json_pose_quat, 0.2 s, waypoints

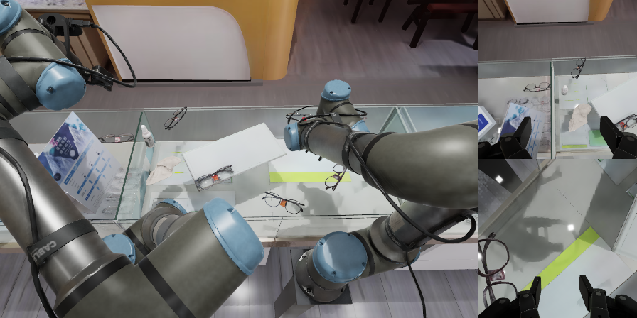R 415 -319 61, 0 1 -100, 68 73 0, 53. L 380 343 420, 49 -1 -87, -2 -100 0, 88. Camera -196 -28 916, 57 -1 -82, -2 -100 0
{"right": {"position": [0.415, -0.319, 0.061], "rotation": [0.003, -0.365, -0.931, -0.003], "gripper": 0.053}, "left": {"position": [0.380, 0.343, 0.420], "rotation": [0.000, 0.968, -0.011, 0.251], "gripper": 0.088}}

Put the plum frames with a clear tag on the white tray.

{"right": {"position": [0.396, -0.375, 0.061], "rotation": [0.001, -0.333, -0.943, 0.002]}}
